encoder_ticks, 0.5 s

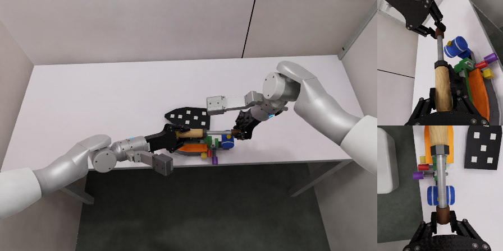R joints 100 36 -110 -76 38 29 61, 505 -151 145, 5 26 -96, 100 2 6, 21. L joints -84 45 117 -89 -20 -20 4, 500 8 145, 41 -86 -32, -63 -1 -77, 25. Camera 147 -7 867, 47 1 -88, 0 -100 -1
3189,2456,793,1186,2480,2381,2744,21,1094,2565,3376,1034,1816,1818,2089,25

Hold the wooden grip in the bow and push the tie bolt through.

3177,2586,808,931,2425,2452,2476,0,1093,2565,3376,1036,1817,1818,2088,0
